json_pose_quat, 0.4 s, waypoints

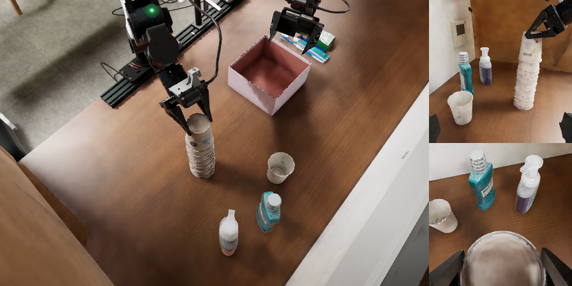R 399 -409 257, 77 -18 -61, -24 -97 -1, 54. L 408 -68 250, 25 -97 -2, -97 -25 2, 91. Camera 665 -661 871, -30 35 -89, 76 65 0
{"right": {"position": [0.399, -0.409, 0.257], "rotation": [0.050, 0.892, -0.108, 0.437], "gripper": 0.054}, "left": {"position": [0.408, -0.068, 0.250], "rotation": [0.435, 0.569, -0.430, 0.549], "gripper": 0.091}}

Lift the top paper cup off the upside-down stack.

{"right": {"position": [0.405, -0.407, 0.347], "rotation": [0.055, 0.883, -0.101, 0.456], "gripper": 0.048}, "left": {"rotation": [0.435, 0.569, -0.431, 0.549], "gripper": 0.092}}
